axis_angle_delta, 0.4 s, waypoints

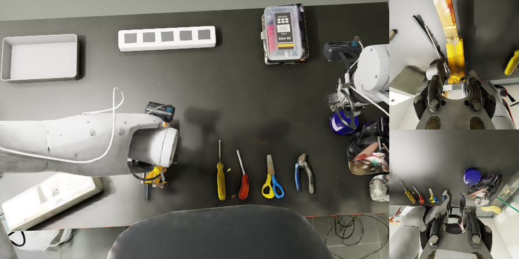R 400 -347 165, 0 0 -100, 3 -100 0, 20. L 318 90 52, 2 2 -100, -26 -97 -2, 44. Camera 199 5 969, 20 -1 -98, -6 -100 0

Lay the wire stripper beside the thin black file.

right position: 0.0 0.0 0.0; gripper: 2.1
left position: -2.8 -1.8 -2.8; rotation: -0.11 0.07 0.99 13.9; gripper: 0.0
